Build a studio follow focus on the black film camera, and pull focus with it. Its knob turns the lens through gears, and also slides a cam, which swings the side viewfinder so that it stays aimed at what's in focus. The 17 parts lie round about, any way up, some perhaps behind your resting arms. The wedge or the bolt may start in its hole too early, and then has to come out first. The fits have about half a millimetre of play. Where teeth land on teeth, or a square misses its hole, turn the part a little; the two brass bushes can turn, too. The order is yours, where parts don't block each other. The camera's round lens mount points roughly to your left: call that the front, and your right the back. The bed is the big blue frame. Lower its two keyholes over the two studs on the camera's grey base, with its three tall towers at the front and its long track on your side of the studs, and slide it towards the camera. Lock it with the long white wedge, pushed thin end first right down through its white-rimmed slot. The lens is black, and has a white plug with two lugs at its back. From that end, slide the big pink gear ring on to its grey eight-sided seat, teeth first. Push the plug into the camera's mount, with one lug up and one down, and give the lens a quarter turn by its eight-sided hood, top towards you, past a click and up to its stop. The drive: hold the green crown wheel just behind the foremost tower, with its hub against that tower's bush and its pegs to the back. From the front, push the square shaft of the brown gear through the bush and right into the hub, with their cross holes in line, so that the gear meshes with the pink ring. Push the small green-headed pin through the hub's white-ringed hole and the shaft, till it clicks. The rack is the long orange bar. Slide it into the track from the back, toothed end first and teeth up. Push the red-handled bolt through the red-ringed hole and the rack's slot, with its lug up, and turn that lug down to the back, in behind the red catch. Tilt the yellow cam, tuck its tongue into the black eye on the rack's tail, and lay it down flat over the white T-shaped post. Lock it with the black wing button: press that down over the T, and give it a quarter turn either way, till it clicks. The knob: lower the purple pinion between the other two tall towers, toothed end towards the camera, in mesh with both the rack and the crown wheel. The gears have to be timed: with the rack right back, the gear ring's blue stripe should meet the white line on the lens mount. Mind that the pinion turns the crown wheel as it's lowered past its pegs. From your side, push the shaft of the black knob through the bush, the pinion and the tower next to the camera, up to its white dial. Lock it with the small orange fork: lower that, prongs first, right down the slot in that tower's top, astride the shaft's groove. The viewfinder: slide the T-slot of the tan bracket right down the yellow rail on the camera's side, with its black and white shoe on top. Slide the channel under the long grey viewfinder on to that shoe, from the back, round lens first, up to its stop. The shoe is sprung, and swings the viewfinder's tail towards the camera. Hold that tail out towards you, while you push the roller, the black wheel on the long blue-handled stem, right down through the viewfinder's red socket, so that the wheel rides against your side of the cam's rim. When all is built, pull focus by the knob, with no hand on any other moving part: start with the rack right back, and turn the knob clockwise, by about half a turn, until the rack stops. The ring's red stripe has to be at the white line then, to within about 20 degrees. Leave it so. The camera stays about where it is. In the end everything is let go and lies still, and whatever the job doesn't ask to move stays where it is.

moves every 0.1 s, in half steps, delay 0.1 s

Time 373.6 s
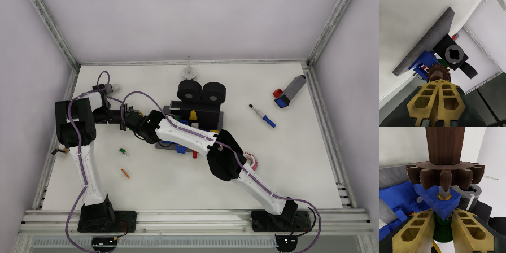C561 R483724381533568565510429570024 L459722380598520505510433573000

R494502502 L513510491498506504500
R495502503 L513510491498506504500
R495502503 L513510491499506503500
R495502503 L512510492499506503500
R494502502 L512510492499506503500
R494502502 L512510492499506503500
R495502503 L512510492
R495502503 L512510492
R495502503 L512510492
R494502502 L512510492
R494502502 L512510492
R495502503 L512510492
R495502503 L512510492
R495502503 L512510492
R494502502 L511508491499506503500
R495502503 L511508491498506504500
R495502503 L511506491498506504500
R495502503 L510504489498506504500
R494502502 L510502489498506504500
R494502502 L510502489498506504500
R494502502 L510500489498506504500
R495502503 L510498489498506504500
R495502503 L508496490498506504500
R495502503 L507494488498506504500
R495502503 L507494488498506504500
R495502503 L508494490498506504500
R494502502 L508494490499506503500
R494502502 L509494492
